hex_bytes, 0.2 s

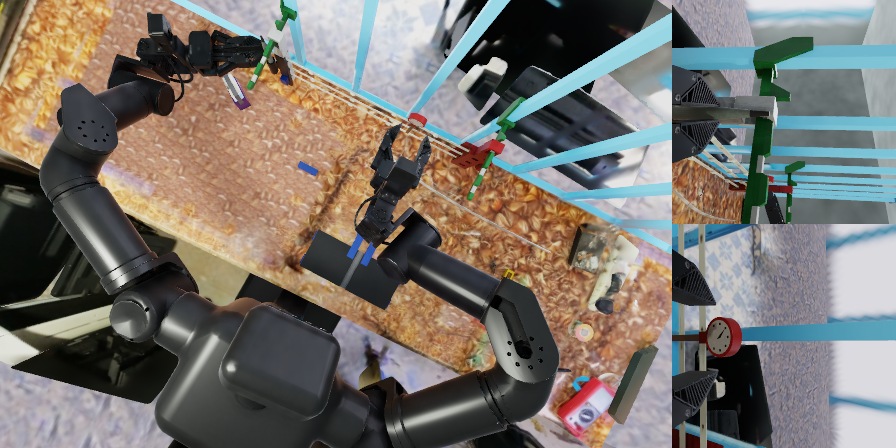R 177 760 192, 40 42 82, 90 1 -45, 60. L -169 769 388, 100 0 6, 6 0 -100, 11. Camera 996, 0 100 -2, 100 0 0

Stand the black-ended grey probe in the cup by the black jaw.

8008008008008008006AC8018048037FC7FD7F9C32
